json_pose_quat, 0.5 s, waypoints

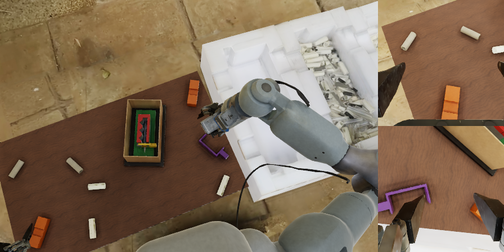R 428 -158 322, 17 39 -90, 90 31 31, 58. L 296 461 362, 75 -29 -60, -37 -93 -1, 101. Camera 98 -5 1447, 29 -9 -95, -29 -96 0
{"right": {"position": [0.428, -0.158, 0.322], "rotation": [0.041, -0.545, -0.809, -0.217], "gripper": 0.058}, "left": {"position": [0.296, 0.461, 0.362], "rotation": [0.081, 0.878, -0.169, 0.441], "gripper": 0.101}}

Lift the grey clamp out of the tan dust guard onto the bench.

{"right": {"position": [0.481, -0.041, 0.301], "rotation": [0.015, -0.312, -0.946, -0.081], "gripper": 0.057}}
